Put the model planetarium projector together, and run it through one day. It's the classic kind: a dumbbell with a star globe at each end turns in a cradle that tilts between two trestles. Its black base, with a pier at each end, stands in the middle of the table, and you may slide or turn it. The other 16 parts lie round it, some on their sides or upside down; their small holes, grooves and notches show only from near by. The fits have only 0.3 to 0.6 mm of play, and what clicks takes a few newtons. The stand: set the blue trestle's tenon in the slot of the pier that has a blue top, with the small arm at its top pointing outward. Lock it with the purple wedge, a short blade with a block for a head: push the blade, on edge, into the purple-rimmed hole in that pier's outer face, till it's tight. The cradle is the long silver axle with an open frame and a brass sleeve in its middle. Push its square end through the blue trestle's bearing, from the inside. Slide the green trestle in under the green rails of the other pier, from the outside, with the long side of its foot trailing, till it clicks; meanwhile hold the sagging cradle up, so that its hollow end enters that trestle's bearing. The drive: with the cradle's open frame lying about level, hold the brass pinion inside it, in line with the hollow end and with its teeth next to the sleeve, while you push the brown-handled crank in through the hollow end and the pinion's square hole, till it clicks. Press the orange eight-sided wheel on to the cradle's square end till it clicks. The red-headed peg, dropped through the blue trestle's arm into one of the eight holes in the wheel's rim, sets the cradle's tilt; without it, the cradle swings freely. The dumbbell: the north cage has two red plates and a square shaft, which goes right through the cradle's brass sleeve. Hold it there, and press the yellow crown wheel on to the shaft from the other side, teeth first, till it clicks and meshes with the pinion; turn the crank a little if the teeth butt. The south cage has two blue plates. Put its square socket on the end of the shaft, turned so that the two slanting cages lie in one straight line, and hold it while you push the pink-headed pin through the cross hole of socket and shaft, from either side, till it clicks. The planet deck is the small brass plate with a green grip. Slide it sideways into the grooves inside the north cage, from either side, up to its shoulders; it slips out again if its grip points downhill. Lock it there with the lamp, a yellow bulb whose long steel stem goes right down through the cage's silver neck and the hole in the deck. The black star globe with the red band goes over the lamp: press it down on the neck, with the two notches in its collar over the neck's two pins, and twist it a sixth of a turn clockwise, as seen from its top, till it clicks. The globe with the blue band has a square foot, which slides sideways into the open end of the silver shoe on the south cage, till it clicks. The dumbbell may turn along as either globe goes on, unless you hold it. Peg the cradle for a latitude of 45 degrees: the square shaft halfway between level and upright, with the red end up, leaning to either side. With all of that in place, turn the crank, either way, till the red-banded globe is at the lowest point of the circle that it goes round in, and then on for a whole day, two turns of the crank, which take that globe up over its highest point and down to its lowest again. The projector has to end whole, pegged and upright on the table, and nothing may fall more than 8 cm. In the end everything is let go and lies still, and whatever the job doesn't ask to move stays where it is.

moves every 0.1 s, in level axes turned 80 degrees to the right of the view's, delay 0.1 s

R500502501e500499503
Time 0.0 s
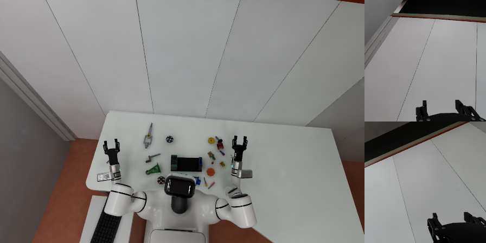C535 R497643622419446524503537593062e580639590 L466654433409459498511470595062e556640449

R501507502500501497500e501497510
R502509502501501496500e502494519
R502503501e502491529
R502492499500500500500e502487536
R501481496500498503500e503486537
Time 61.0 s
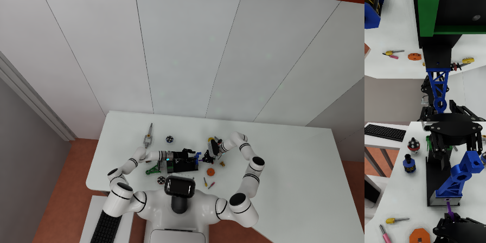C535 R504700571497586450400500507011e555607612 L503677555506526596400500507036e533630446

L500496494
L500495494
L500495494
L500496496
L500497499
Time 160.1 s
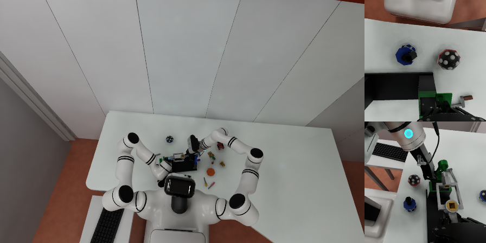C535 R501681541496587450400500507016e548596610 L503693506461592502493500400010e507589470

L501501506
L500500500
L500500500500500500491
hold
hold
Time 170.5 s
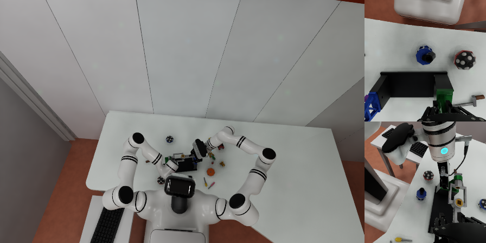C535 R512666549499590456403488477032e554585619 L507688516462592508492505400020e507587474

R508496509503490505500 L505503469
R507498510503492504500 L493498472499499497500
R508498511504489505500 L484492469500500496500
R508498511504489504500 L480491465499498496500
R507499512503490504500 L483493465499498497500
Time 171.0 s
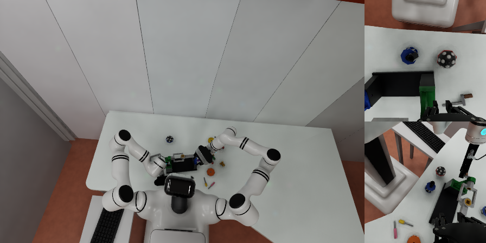C535 R517664554500592462411482457032e556582621 L503686503467594509490506401020e505581458

R507500512503489504500 L483493463499498497500
R507501513504489504500 L483494461499499497500
R506501513504488504500 L484494461499498498500
R506502514503488504500 L488494459499497498500
R506502514503489503500 L490494459499498497500
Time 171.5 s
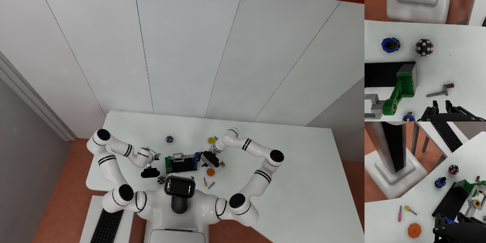C535 R521665560500594467425479438032e558580623 L494681488470595511489508401020e509569440

R505503515504489503500 L492492458498498497500
R504503514504489503500 L493490458499497498500
R505504515503489503500 L495490459499497498500
R504505515503488503500 L500490459499497497500
R503506516503488503500 L501488461500497498500
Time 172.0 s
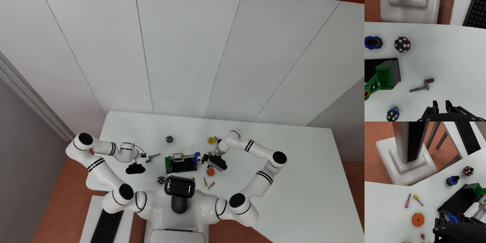C535 R524666567502596473441479422032e561580625 L490675471473596511488508401020e519556426

R503506515503489503500 L502488459500497498500
R503507516504489502500 L507487460499498497500
R502508516504488502500 L509485462500496497500
R501509516503488502500 L509485465501496497500
R501512519504486502500 L509486468501496495500
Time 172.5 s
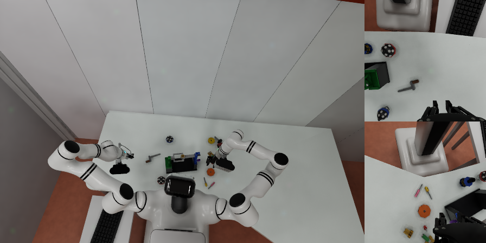C535 R525670575502598479462481409032e562581626 L493667454476596512486509401020e532545419

R501514523505484502500 L510488472501496494500
R499515523504483502500 L508494484501495496500
R498516522504482502500 L506500492500495497500
R497518522504482501500 L505502496
R496519521504483501500 L504502496
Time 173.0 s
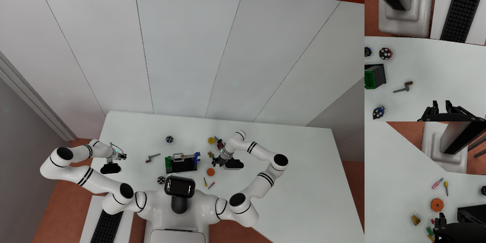C535 R524677587504599488495488401032e563584626 L494664448479597513489511401020e538542417

R494520520504483501500 L505502497
R493520519504482500500 L505502497
R490521518504482500500 L504502497
R489521517504482500500 L503501498
R488522515504483500500 L502501499
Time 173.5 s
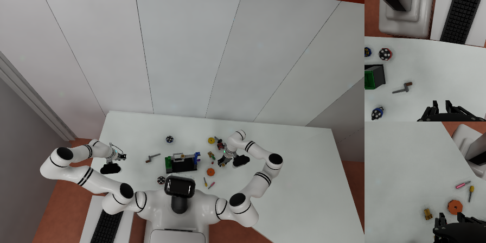C535 R520687598506600497528495404032e560589624 L495664447481597512490511401020e538542417

R488521512503485500500
R490515507502489500500
R493513504501493499500
R494514503501494500500
R495513502501496500500
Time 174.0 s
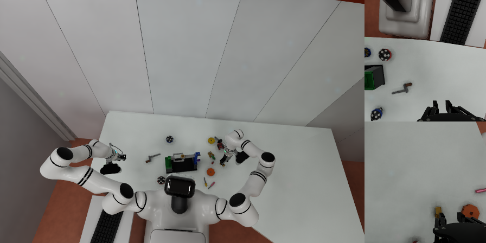C535 R515696603506600502546499411032e556593619 L495664447481597512490510401020e538542417

R496511502501496500500
R496508502501497500500
R497507501500497500500
R497507501
R498507501501498500500
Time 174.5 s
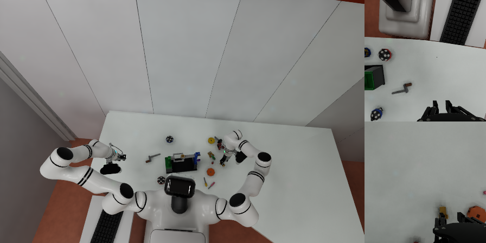C535 R514700604507600503550499413032e554596617 L495664447481597512490510401020e538542417

R498507502501497499500
R497505501
R499503499
R500501498
hold
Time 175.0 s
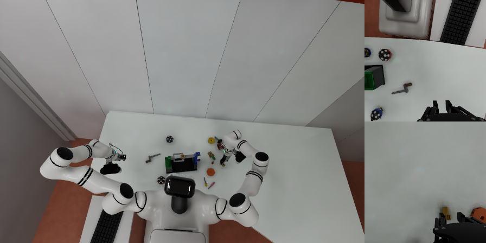C535 R513701605507600504552499414032e553598615 L495664447481597512490510401020e538542417

hold
R501511500
R501519500
R502519500
R501514499
R501511500
R501510501
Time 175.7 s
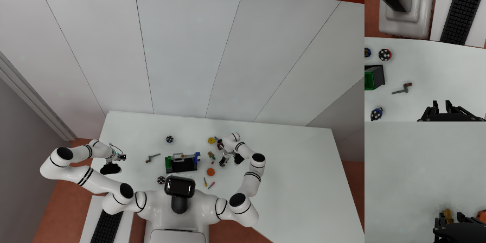C535 R513709605507600504552499415032e553602613 L495664447481597512490510401020e538542417

R501509501
R501508500
R501507500
R501507501
R501508501
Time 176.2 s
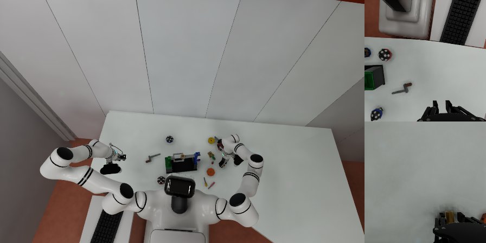C535 R514713605507600504552499415032e553604612 L495664447481597512490510401020e538542417

R501506501
R500502500500499501468
R500500501500500501468
R500500502501500500481
R500500503501500500485
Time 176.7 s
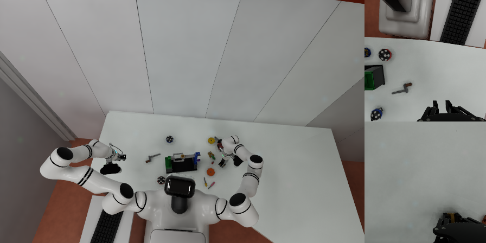C535 R514714605507600504552500415017e553605612 L495664447481597512490510401020e538542417

R500500501500500500485
R500500501500500500485
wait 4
R500490500 L499503502504494499536
R500479500 L498506504507487498536
R506475493500507501490 L497508504508484497524
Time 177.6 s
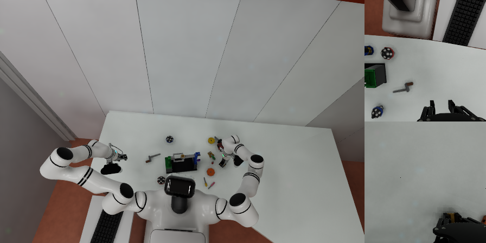C535 R514710605507600504552500415017e554603614 L495665448481597515499516401049e538543416

R513476487499514501490 L497509506508484496507
R516480483499515501490 L497510506508484496500
R514482483499517501490 L496511507508484496500
R511484479498517501490 L496512508508484495500
R510485479499517501490 L496512509508484495500
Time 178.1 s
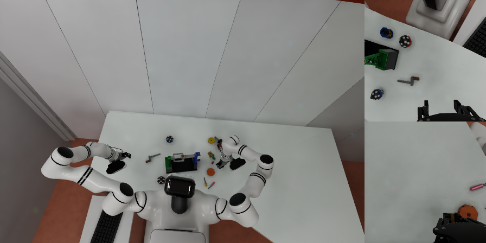C535 R521700595506600500523498403017e558596620 L493670452482595524529529409056e535548414

R509485476499517500490 L497513509507484495500
R507485475498517500490 L496514508507485495500
R505484472498516501490 L496514509508485494500
R505484472499516500490 L496515509508484494500
R502484472498516500490 L497515510508484493500
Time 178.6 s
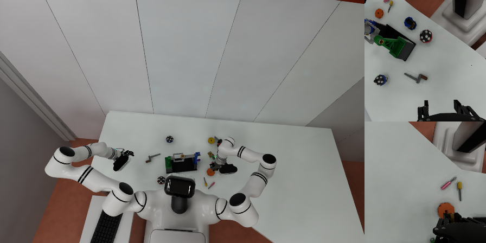C535 R525692582505600496488496401017e557594620 L491677457483593533556536426056e531557413

R501484470498516500490 L496515510508485493500
R501485469498517499490 L496515510507485493500
R500485467498516500490 L497516510507485493500
R499485467498516500490 L496515511508486493500
R498485468497515499490 L497515510508485492500
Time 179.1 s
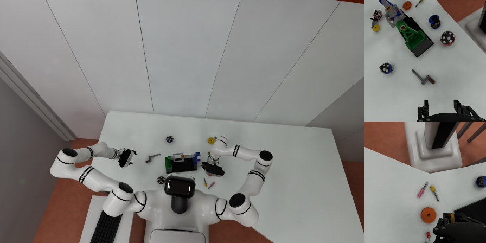C535 R525684567503600491455493411017e552592616 L488685462484590541578537449056e528567412

R496485468497516499490 L497515510507485491500
R495485469498516498490 L497514510507486492500
R494486469498516498490 L496513511508486492500
R493487469498516499490 L497514509508486491500
R492487470497516498490 L497513509507486490500
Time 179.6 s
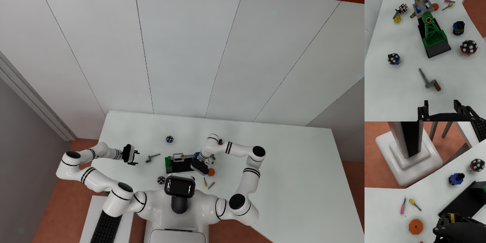C535 R521677552501599487428492431017e546591609 L486692467486586549593529477056e526578412

R491487471497516498490 L498512509507486490500
R490489473498517498490 L497511509507487491500
R490489473498516498490 L497511508507487490500
R488490475497516497490 L497510508507487490500
R488491476497516497490 L498509508507487490500e505524501
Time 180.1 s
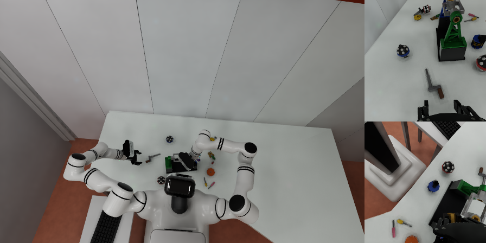C535 R515671539500598481409492458017e541589600 L484698471488582556599512503056e525588414

R487492478498517497490 L498513511507488491500e505528503
R486492478497516497490 L499519512505491492500
R484494481497516497490 L501511509503495495500
R485496483497516497490 L500502504
R492498488498509498490
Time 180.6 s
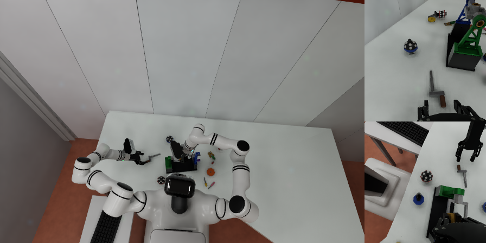C535 R507668530499597477401497490017e538588592 L483703476489579560599501517056e526597416

R492500492498507498490 Le505505498
R490501493498509498490 Le505505498
R490500493499508498490 L501501498
R492500493499506499490
R497500495499503499490
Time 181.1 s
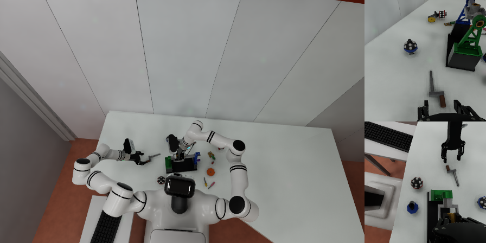C535 R502668527498597475400499504017e537589589 L483703476489579560599500517056e527598415

R499503497
R500505497
R500506497500501500490
R500507499
R500507499
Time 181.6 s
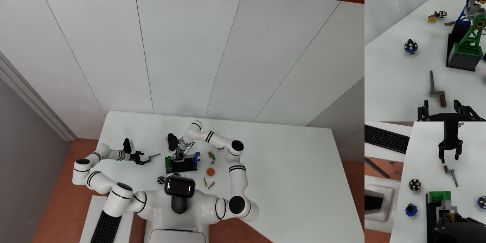C535 R501671527498597475400500506017e537589587 L483703475489579560598501517056e527598415

R500504499
R501502498
R501501498
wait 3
L499508507
L498514511
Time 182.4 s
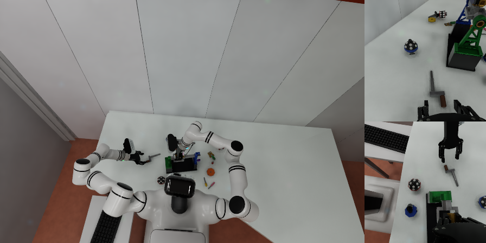C535 R501672526498597475400500506017e537590587 L483705476489579560598501518056e527600416

L499514513
L499510509
L499508508
L498508506
L499507506
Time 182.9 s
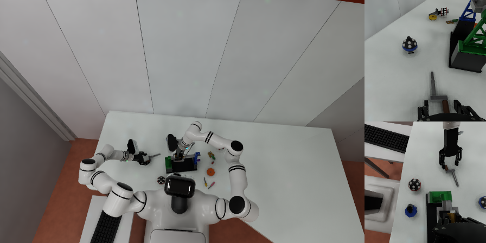C535 R501672526498597475400500506017e537590587 L482710481489579560598500518056e526604420

L499506505
L499505504
L500505505
L500505506
L499503503
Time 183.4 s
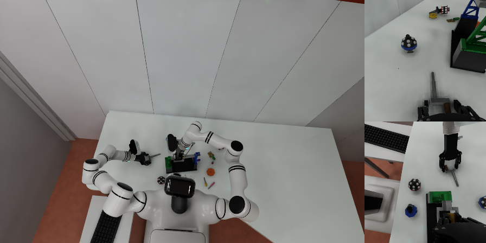C535 R501672526498597475400500506017e537590587 L482713483489579561598500518056e525607422

L499501501500500500460
L500500500500500500460
L500500501500500500460
L500500501500500500460
L500500501500500500460
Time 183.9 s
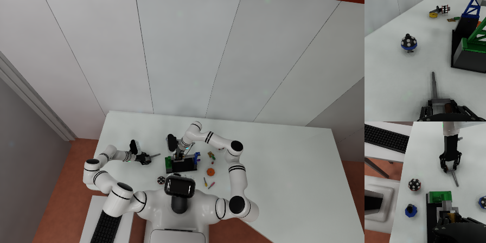C535 R501672526498597475400500506017e537590587 L482713483489579560598500518040e525606422

L500500501500500500460
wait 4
L500489500
L500479500
L501474498501503507490
L505474498502505514490
L511477497501505516490
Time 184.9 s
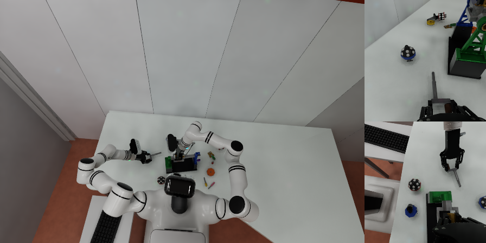C535 R501672526498597475400500506017e537590587 L484703485485576563599509513040e529601416

L512479497501505517490
L515478498501505517490
L518478498500503517490
L518476499500503517490
L518476499499504517490
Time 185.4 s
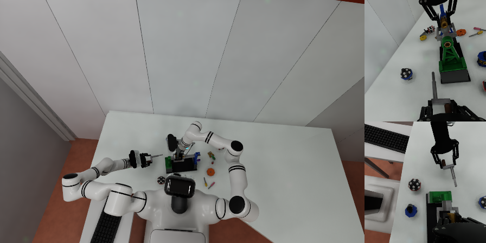C535 R501672526498597475400500506017e537590587 L492690487468567567591540504040e547599404

L516478499498503517490
L516479499499503517490
L514482501499502517490
L514484502498502517490
L508491504499501510490
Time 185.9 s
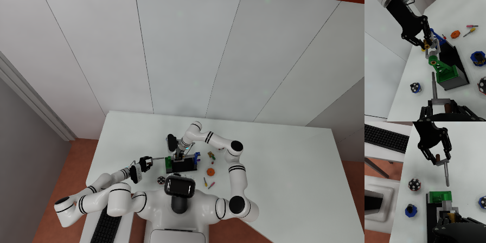C535 R501672526498597475400500506017e537590587 L500679488452556568573568496040e567602400

L503498505
L500499507
L501499508500500502490
L500499505
L501500503
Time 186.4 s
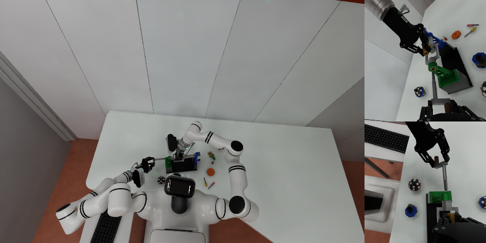C535 R501672526498597475400500506017e537590587 L501679491450554568571571497040e572604401

hold
hold
hold
L500499499500501493490
L500499498501502486490
L497497495499503485490
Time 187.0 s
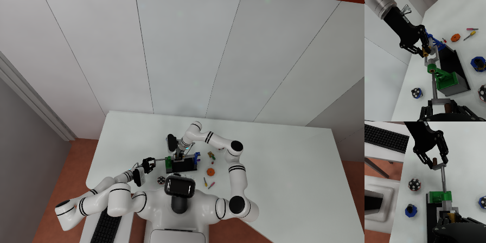C535 R501672526498597475400500506017e537590587 L501679491456558569578562497040e564599400

L499499495499502484490
L497498494499502484490
L498498494499502484490
L497497495498502484490
L498497495498501484490
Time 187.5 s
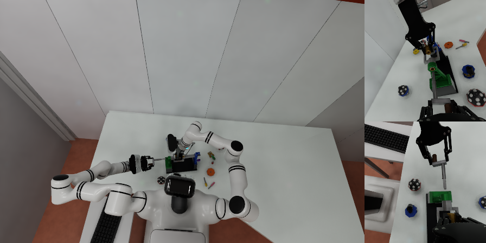C535 R501672526498597475400500506017e537590587 L502678489479569569594534495040e543584402

L496496495497501484490
L498497495497501484490
L497496499497501485490
L499497500497500484490
L498497504498501491490
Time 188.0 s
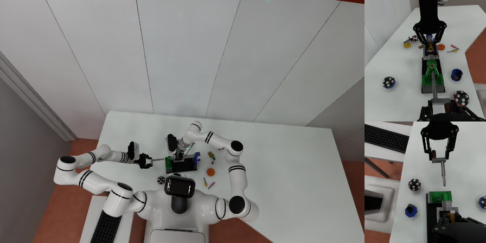C535 R501672526498597475400500506017e537590587 L501677487501576565600503495040e530576408

L499498508
L502500508
L501500507
L500500505
L499500502
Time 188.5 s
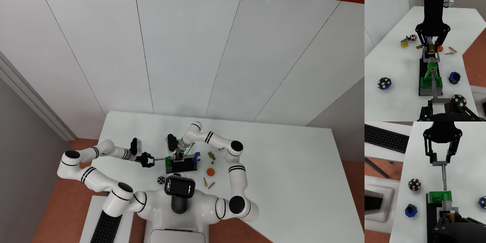C535 R501672526498597475400500506017e537590587 L501677491503576565600501494040e526575412

hold
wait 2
R500503500500500499490 L500500501499499498490
R500505499500501498490 L500500503
R500504499 L499499503500501499490
R501505499 L500500502
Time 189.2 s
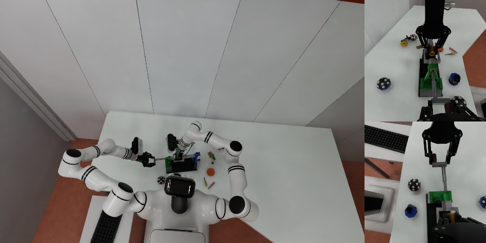C535 R501673526500597475400501507017e537591586 L501677492505576564600499494040e525575413

R501506500
R500505501
R500505501 L500500502
R500506501 L500500503
R500507501 L500500503
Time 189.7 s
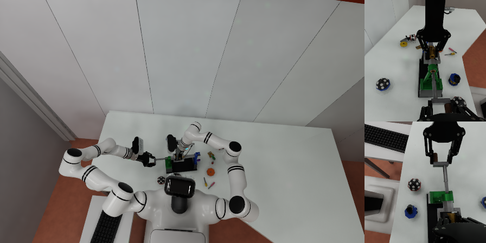C535 R501676526500597475400501507017e537592586 L501677492505576564600499494040e524575414

R500507501 L501500503
R500507500 L501500505
R500506500 L501500506
R500505500 L500500506
R500503501 L500500506
